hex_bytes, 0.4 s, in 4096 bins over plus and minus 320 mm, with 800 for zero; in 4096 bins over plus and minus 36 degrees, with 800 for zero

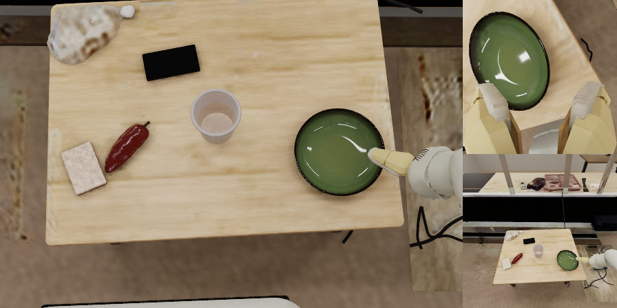R 330 1243 284, -35 91 23, 76 42 -49, 106. Camera 1355, 0 97 25, 100 0 0

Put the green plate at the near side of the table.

80182D87380D8057F9B2E
